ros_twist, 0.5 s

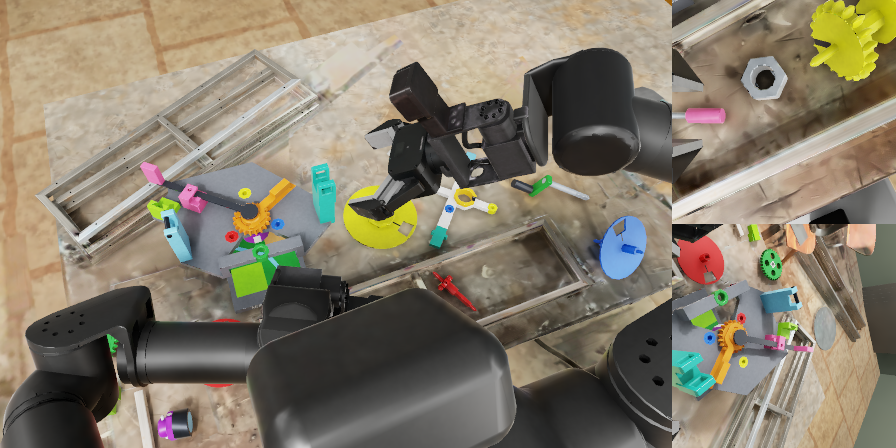R 387 -123 327, 45 69 -57, 84 -55 0, 106. L 275 -16 53, 0 1 -100, -90 44 0, 37. Camera 12 44 877, 48 -18 -86, -35 -94 0

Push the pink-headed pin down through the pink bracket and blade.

right_twist: {linear: {x: 0.000, y: 0.000, z: 0.000}, angular: {x: 0.00, y: 0.00, z: 0.00}}
right_gripper: {position: 0.107}
left_twist: {linear: {x: -0.001, y: -0.001, z: -0.038}, angular: {x: 0.01, y: 0.00, z: 0.01}}
left_gripper: {position: 0.034}
